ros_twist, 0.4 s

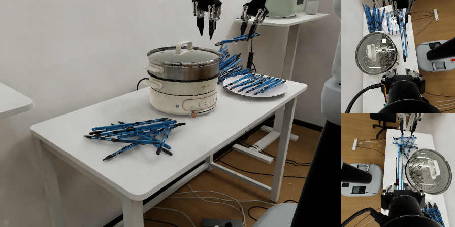R 418 -84 292, 13 32 -94, 99 0 13, 27. L 441 130 325, 13 -23 -96, -99 8 -15, 37. Camera -132 948 483, 61 -69 -40, -75 -66 0

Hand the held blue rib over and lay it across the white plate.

right_twist: {linear: {x: -0.005, y: -0.118, z: -0.077}, angular: {x: 0.02, y: 0.09, z: 0.01}}
right_gripper: {position: 0.000}
left_twist: {linear: {x: 0.059, y: 0.085, z: -0.089}, angular: {x: 0.10, y: 0.04, z: -0.08}}
left_gripper: {position: 0.038}
